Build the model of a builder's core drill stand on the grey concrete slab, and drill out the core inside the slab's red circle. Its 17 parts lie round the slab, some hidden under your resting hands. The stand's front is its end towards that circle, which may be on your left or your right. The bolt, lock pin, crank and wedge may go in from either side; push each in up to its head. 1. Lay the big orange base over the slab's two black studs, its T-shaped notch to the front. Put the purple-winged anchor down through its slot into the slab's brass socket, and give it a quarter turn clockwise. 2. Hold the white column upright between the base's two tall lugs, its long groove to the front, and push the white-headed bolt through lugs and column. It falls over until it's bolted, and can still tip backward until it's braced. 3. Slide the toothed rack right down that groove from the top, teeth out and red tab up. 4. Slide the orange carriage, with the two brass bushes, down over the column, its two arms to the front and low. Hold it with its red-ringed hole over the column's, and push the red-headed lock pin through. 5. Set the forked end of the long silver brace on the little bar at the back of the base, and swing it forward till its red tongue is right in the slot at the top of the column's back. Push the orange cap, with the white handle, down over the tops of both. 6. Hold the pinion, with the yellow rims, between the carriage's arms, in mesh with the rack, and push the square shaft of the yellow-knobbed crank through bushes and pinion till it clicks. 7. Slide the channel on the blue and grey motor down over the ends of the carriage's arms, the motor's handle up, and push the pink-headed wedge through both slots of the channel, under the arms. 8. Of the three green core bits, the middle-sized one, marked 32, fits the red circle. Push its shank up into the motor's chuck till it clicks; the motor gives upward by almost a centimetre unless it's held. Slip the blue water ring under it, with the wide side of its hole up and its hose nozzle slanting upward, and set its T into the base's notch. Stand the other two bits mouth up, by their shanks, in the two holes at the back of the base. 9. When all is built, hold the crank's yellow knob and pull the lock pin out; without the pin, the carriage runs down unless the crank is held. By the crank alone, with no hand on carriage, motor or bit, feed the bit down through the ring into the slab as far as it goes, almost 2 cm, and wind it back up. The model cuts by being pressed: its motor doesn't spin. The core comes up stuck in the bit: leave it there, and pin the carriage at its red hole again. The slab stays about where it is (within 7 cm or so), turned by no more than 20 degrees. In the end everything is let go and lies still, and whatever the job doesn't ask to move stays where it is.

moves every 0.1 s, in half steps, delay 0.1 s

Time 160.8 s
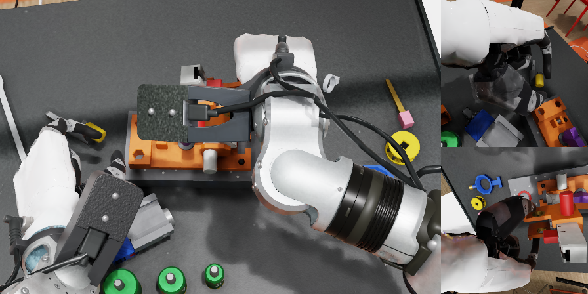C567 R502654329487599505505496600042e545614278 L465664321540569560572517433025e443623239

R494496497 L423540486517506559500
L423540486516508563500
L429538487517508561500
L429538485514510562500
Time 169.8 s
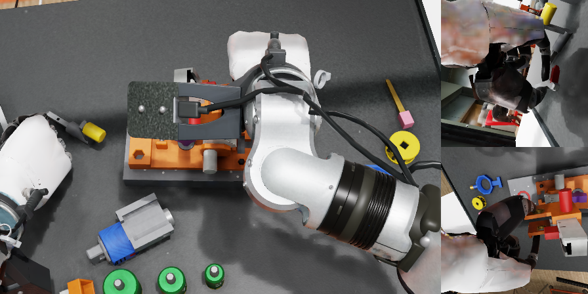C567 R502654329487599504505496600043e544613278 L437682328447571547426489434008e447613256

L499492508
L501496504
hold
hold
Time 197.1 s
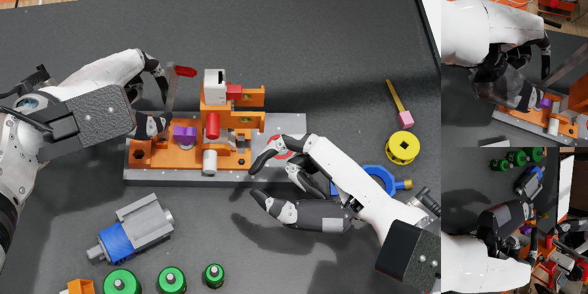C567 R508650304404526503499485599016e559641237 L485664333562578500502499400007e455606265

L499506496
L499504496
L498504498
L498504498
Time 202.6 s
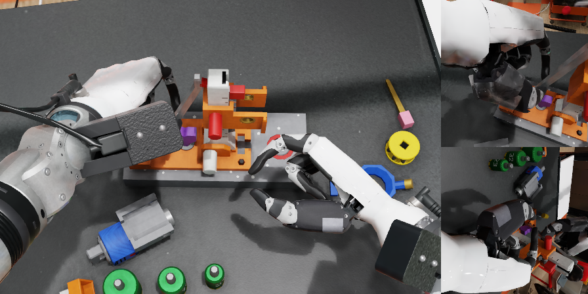C567 R508650304404526503499485599016e559641237 L487666332548588506505504400007e454601266

L504502499
L504502501499500506498
hold
L504502501499500506498
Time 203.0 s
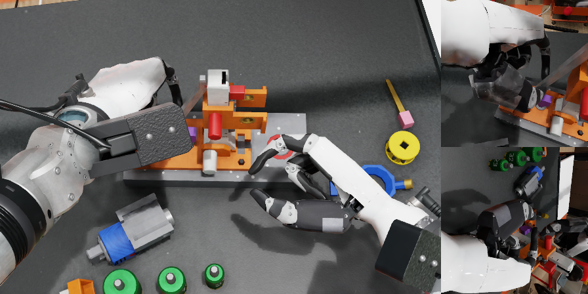C567 R508650304404526503499485599016e559641237 L488666332545589506505504400007e454601266

L504502499501500506498
hold
L502504498
hold
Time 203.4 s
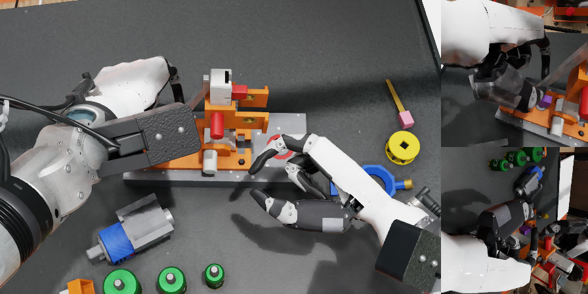C567 R508650304404526503499485599017e559641237 L488666332543590507505505400007e455600267

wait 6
L500500500500500500520
L500500500500500500520
L500500500500500500511
L498494504502498500505
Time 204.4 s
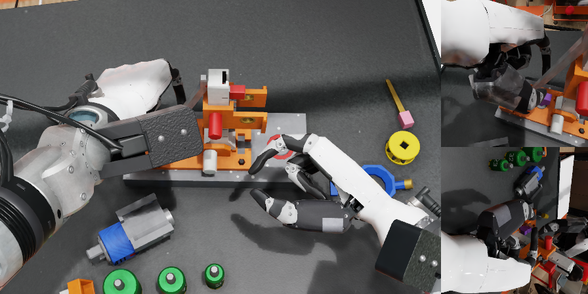C567 R508650304404526503499485599017e559641237 L489667332542591505504504400015e455600267

L495494505
L495494505
L497494508
L497494506
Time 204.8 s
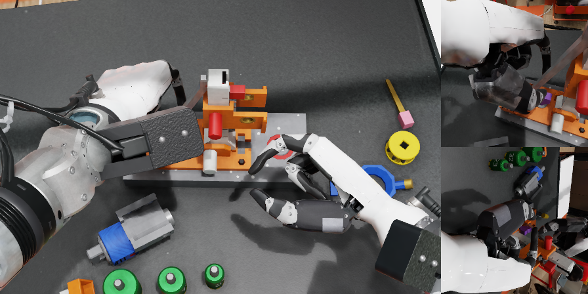C567 R508650304404526503499485599017e559641237 L488667332542591506504504400015e455600267

L498494504
L500494502
L502496502
L504498501
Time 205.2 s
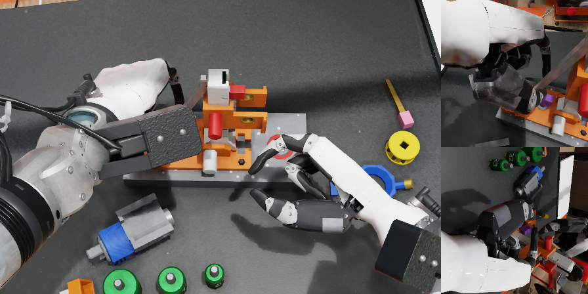C567 R508650304404526503499485599017e559641237 L488667332541591507505505400015e455600267

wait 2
L500490502
L496480501500500498500
L492472499
L490468499
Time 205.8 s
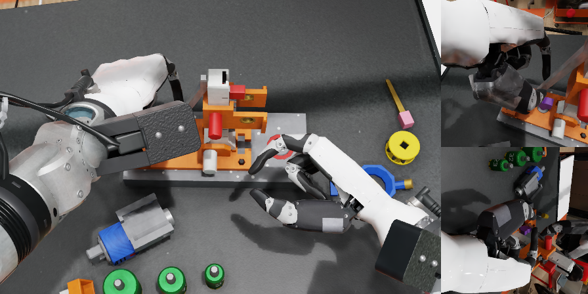C567 R508650304404526503499485599017e559641237 L486663332541591507505506400015e454598266

L490466497
L490464497
L480476481494506487500
L472486466491512477500
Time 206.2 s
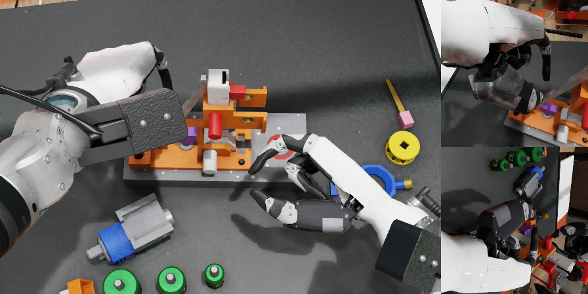C567 R508650304404526503499485599017e559641237 L484658332542590506505504400015e450596264

L464500451492516467512
L465508443493516463512
L463514439497512461516
L465514441501506464512
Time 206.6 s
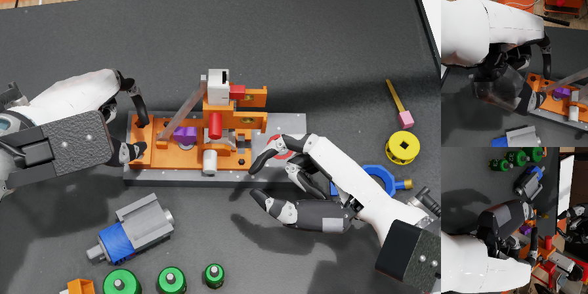C567 R508650304404526503499485599017e559641237 L476662321559581497498497400027e444599258

L468508450502502468507
L468510450503498474509
L462514447505492476509
L462518447506490481506
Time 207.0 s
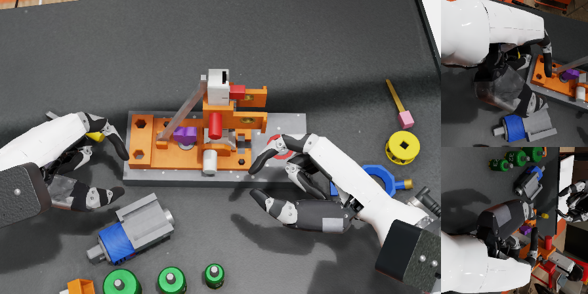C567 R508650304404526503499485599017e559641237 L470666311571571497498497400036e440605251

L462518449508486487500
L460520447507484493500
L461524445504482497500
L466532435499484504500
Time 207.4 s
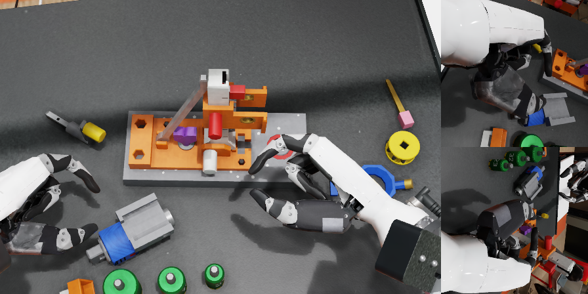C567 R508650304404526503499485599017e559641237 L463669303574567508508503400036e437607243

L463540429497482510500
L463542427494482513500
L468546431490484517500
L472544436488486519500
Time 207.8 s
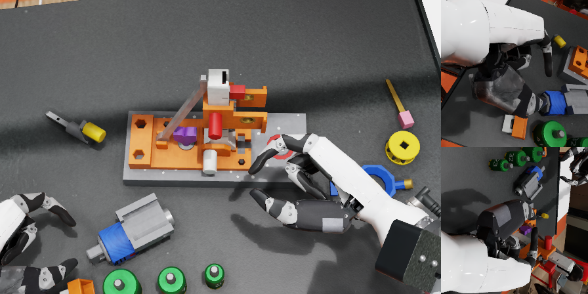C567 R508650304404526503499485599017e559641237 L457673295568572516518505402036e434605237

L475544440486486518500e492486467
L479542445488488517500e494492471
L487532462490492513500
L491522477495494511500
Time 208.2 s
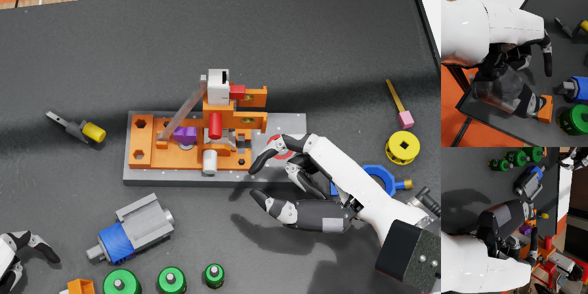C567 R508650304404526503499485599017e559641237 L453678288559579517524503403036e433602233

L491526473491496509500
L490526470491496509500
L492526469491496507500
L494528467491496507500
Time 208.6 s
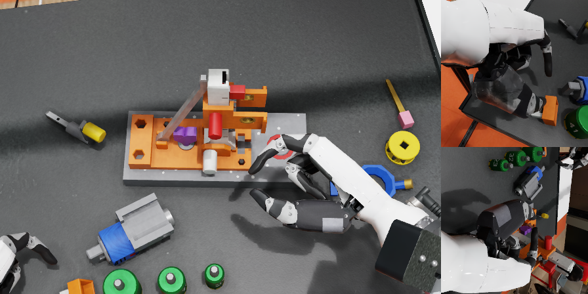C567 R508650304404526503499485599017e559641237 L452680287555582518526504403036e433602233

L493530463489496507500
L492528465489496507500
L494524465488498502500
L496518469490498501500
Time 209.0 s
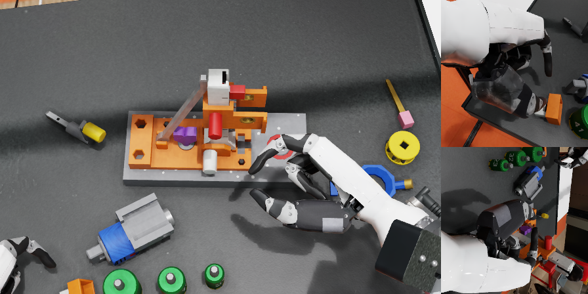C567 R508650304404526503499485599017e559641237 L451681286552583518527504404036e433602233

L496516471490498501500
L496516471490498501500
L496518471490498501500
L499512478494500499500
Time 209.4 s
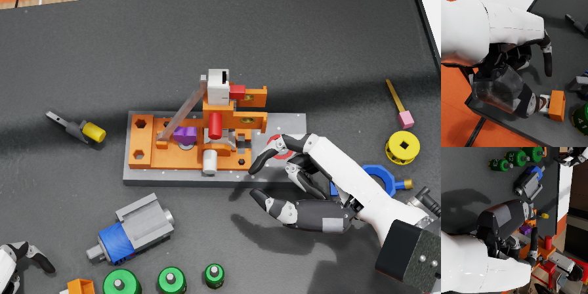C567 R508650304404526503499485599017e559641237 L451682284551584517527502404036e433602232

L498508486
L501504492
hold
hold
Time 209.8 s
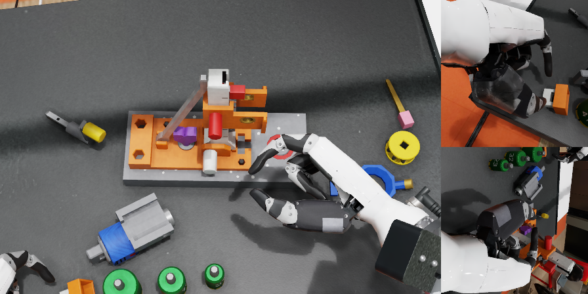C567 R508650304404526503499485599017e559641237 L451683282552584515527500404036e433602232

hold
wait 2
L502506502
L504512502
L504516502
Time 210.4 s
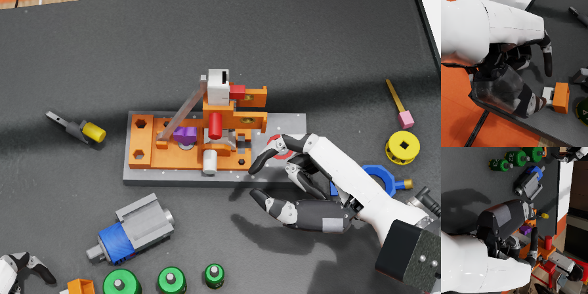C567 R508650304404526503499485599017e559641237 L451684282552584515527500404036e433603232

L502516502
L502516502
L502516502
L504516502
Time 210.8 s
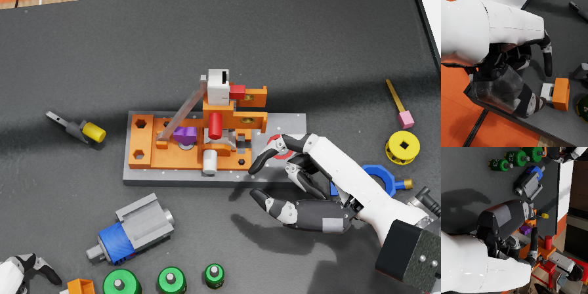C567 R508650304404526503499485599017e559641237 L452687283552584515527500404037e434606233

L504516502
L504516502
L502516500
L502516502
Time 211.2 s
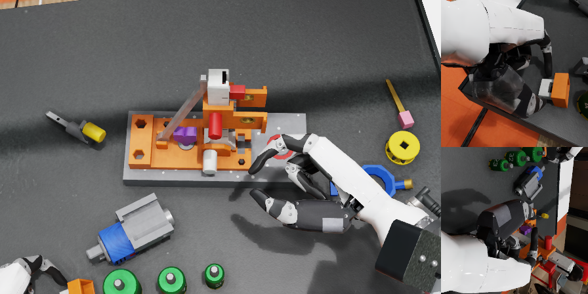C567 R508650304404526503499485599017e559641237 L453690283552584515527500404037e434608234

L502516502
L502510502
L500506502
L500506502500500502496
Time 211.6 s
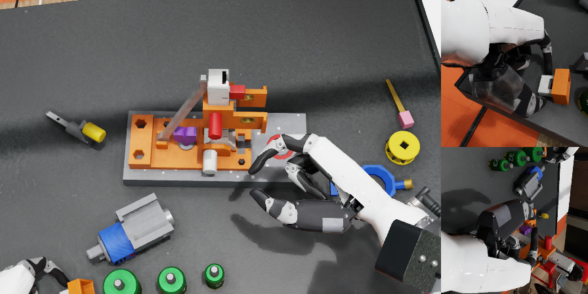C567 R508650304404526503499485599017e559641237 L454692283553583515527500404037e435610235

L500504502
L500504502
L500506502
L498506502
L500504502
L500504502499500504465
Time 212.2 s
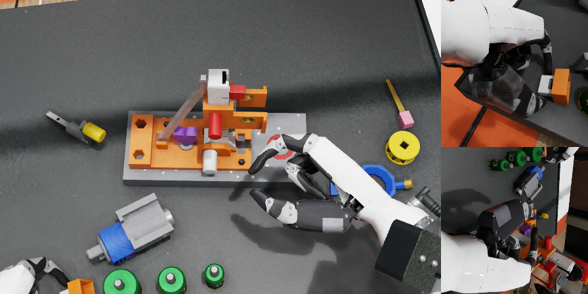C567 R508650304404526503499485599017e559641237 L454692283553583515527501404037e435610235

L500506502498500504465
L498504502500500502479
L498504500498500502479
L498502498498500502479
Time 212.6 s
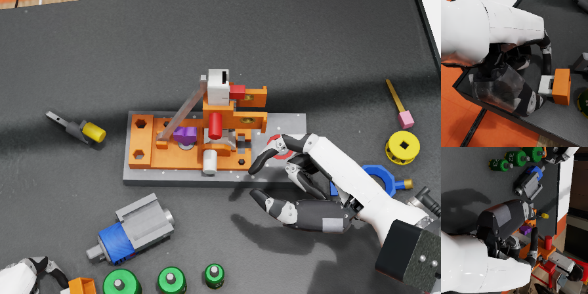C567 R508650304404526503499485599017e559641237 L454692284552584516527501404027e435609235

L498486498
L498468498
L502452498
L510446501
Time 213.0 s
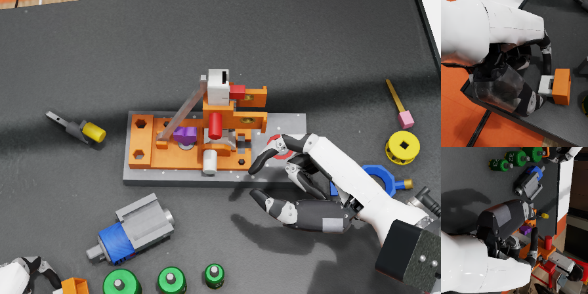C567 R508650304404526503499485599017e559641237 L452688283550586514528500404027e434606234

L512464500
L510480499
L510492501
L503492504
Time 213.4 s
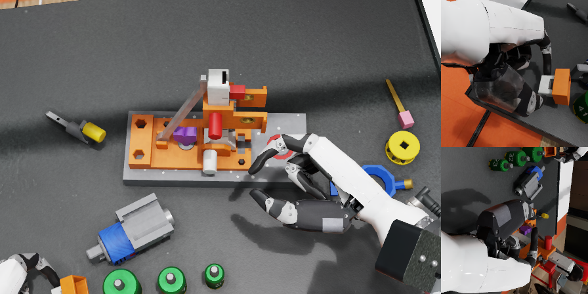C567 R508650304404526503499485599017e559641237 L453685282550585514527500404027e433602233

L503492504
L503492504
L505492505
L503494504
L502496502
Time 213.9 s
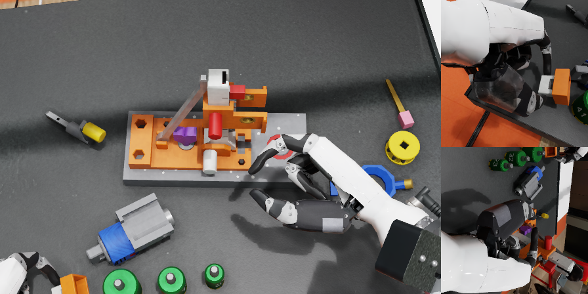C567 R508650304404526503499485599017e559641237 L453684283551585514527500404027e433602233

hold
hold
hold
L507474511504502501490
L514450520506506499490
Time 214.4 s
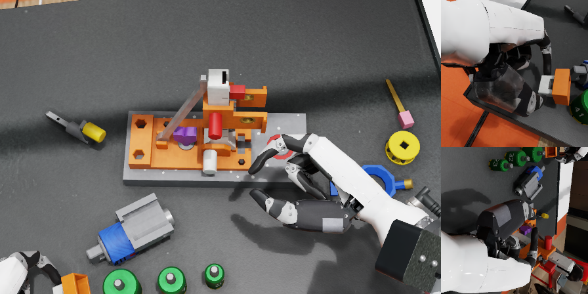C567 R508650304404526503499485599017e559641237 L453683284551585515527501404027e433600232

L523434525510518503490
L530430530513530506490
L534428537519538510490
L533428539521540513490
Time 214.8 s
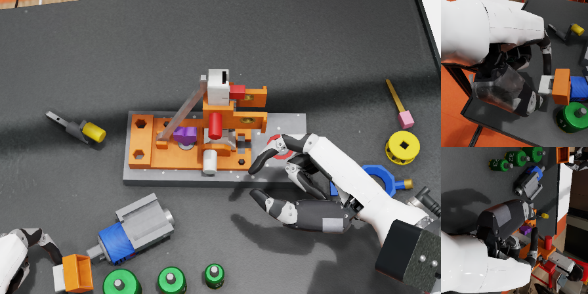C567 R508650304404526503499485599017e559641237 L456671289550585514514508401027e433595231

L535428539522540517490
L535428541524540519490
L533432540526538521490
L531436540526534521490
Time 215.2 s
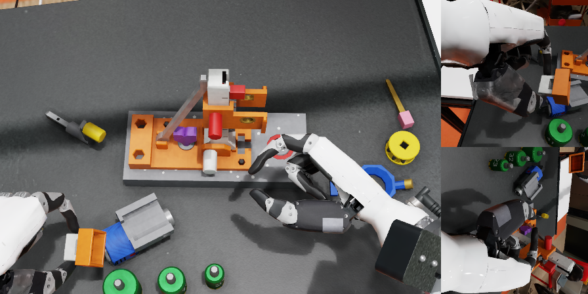C567 R508650304404526503499485599017e559641237 L462660295544589513489519403027e433591231

L529438540527532524490
L529438540527532526490
L529440542529530528490
L527442542529528528490
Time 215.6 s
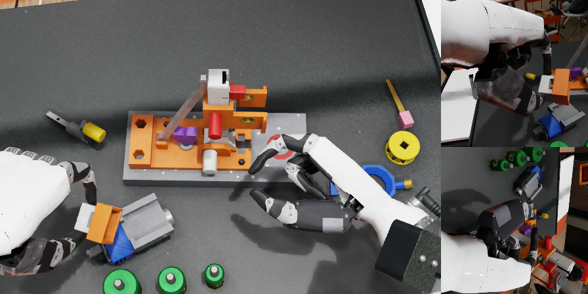C567 R508650304404526503499485599017e559641237 L467650301534592517468529410027e433589232

L529444542531528528490
L529444540531526528490
L531446540532526530490
L529446540534524531490
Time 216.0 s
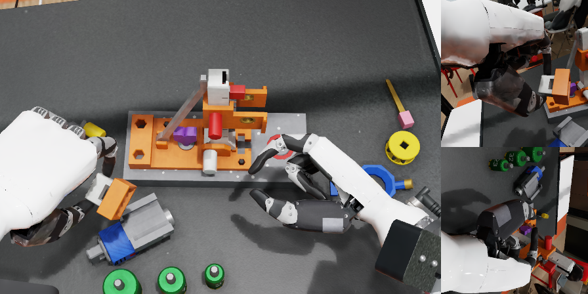C567 R508650304404526503499485599017e559641237 L471643306522594526449534421027e434588234

L531448540534524531490
L529448542534522531490
L531448542537522529490
L529450540537522529490
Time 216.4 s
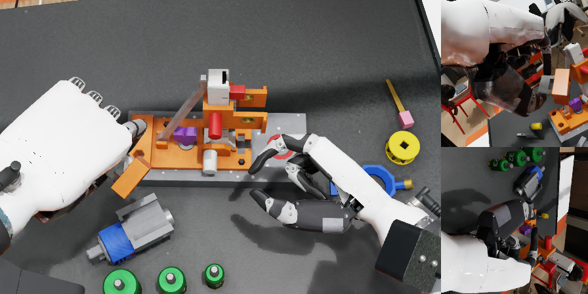C567 R508650304404526503499485599017e559641237 L476636312509591540431535437027e434588237

L529450540539520529490
L531450540539520529490
L531450540539520529490
L531452540541520529490e505514525
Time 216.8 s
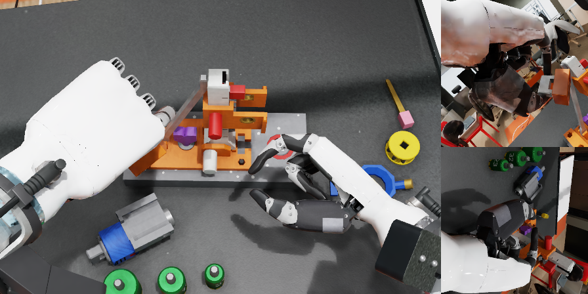C567 R508650304404526503499485599017e559641237 L481632316500585553420532450027e435588240

L529454540541518527490e505518523
L531450542545518526490
L531446542547518526490
L533454539545518526490
